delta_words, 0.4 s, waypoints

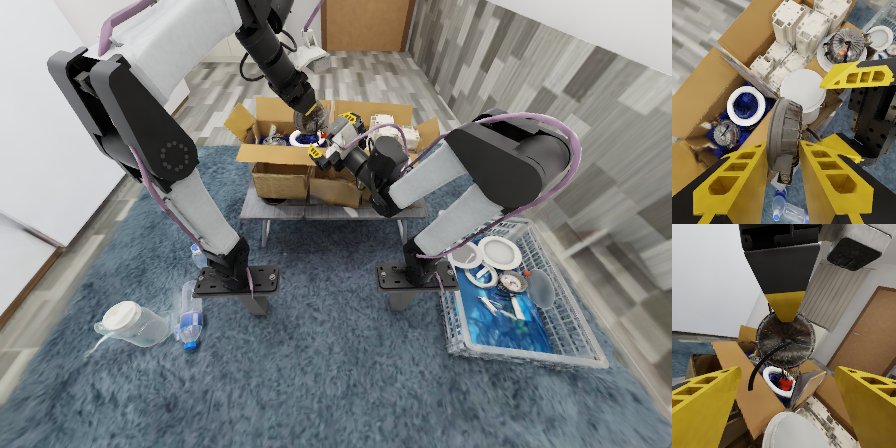R -16 309 529, -66 -25 71, 72 -48 51, 94. L -73 252 554, 37 84 39, 61 10 -79, 29. Camera 799, 1 79 61, 100 -2 0

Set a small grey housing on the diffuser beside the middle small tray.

R up 9 near 4 tipaway 2 tipleft 1 open 1 L up 1 tipaway 0 close 29
